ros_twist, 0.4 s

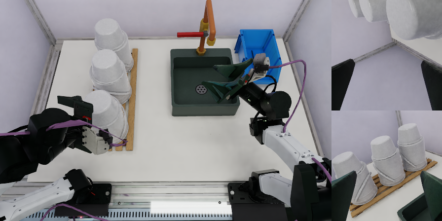R 292 -133 323, 54 77 33, 84 -48 -26, 86. L 170 257 316, 79 -31 -53, -50 19 -85, 87. Camera -171 1 943, 48 1 -88, 0 -100 -1

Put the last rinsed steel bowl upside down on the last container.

right_twist: {linear: {x: 0.000, y: 0.000, z: 0.000}, angular: {x: 0.00, y: 0.00, z: 0.00}}
right_gripper: {position: 0.087}
left_twist: {linear: {x: 0.000, y: 0.000, z: -0.001}, angular: {x: 0.01, y: 0.00, z: 0.01}}
left_gripper: {position: 0.087}
